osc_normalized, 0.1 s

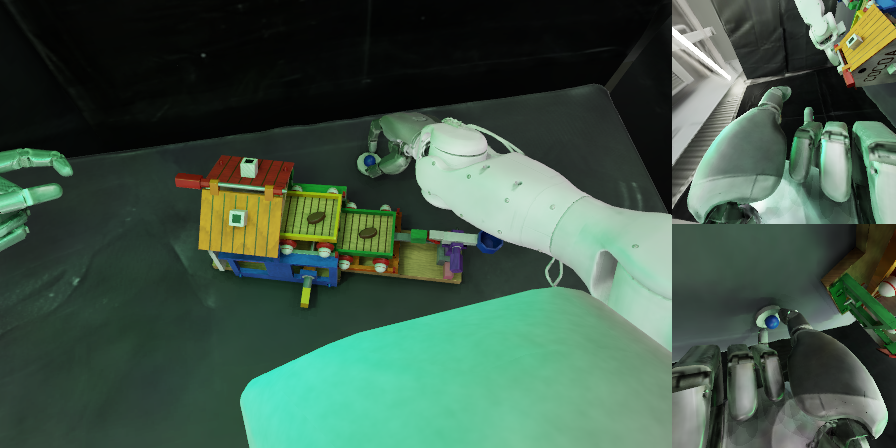R 623 -89 21, 11 36 -92, -95 31 1, 34, tips -48 -73 199, -45 -115 199, -25 -78 97, -5 -81 92, 14 -86 82. L 479 313 312, -2 -99 -13, 83 6 -56, 39, tips -49 71 197, -48 119 197, -27 76 99, -5 78 94, 13 84 84. Camera 159 60 799, 41 -7 -91, -17 -98 0

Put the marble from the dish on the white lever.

[-0.001, 0.002, -0.011, 0.000, 0.000, 0.000, 0.24, 0.000, 0.000, 0.000, 0.000, 0.000, 0.000, 0.000, 0.000, 0.000, 0.000, 0.000, 0.000, 0.000, 0.000, 0.000, 0.000, 0.000, 0.000, 0.000, 0.000, 0.000, 0.15, 0.000, 0.000, 0.000, 0.000, 0.000, 0.000, 0.000, 0.000, 0.000, 0.000, 0.000, 0.000, 0.000, 0.000, 0.000]
